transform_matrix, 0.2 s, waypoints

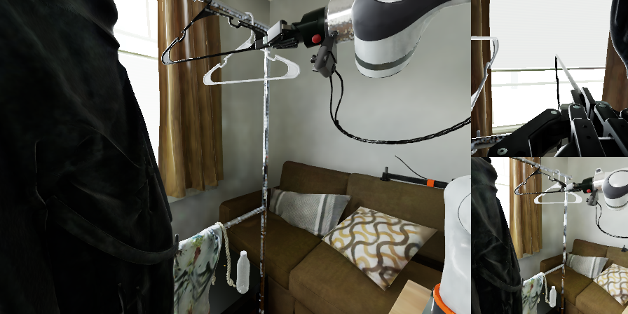R 439 157 1019, 92 38 -6, -38 92 -2, 7. Camera 12 559 819, 79 -58 -18, -59 -81 -1
matrix: -0.048 -0.381 0.923 0.439 -0.039 0.925 0.379 0.157 -0.998 -0.018 -0.059 1.019; gripper: 0.007

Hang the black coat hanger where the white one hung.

matrix: -0.057 -0.356 0.933 0.441 -0.020 0.935 0.355 0.174 -0.998 0.002 -0.061 1.009; gripper: 0.000
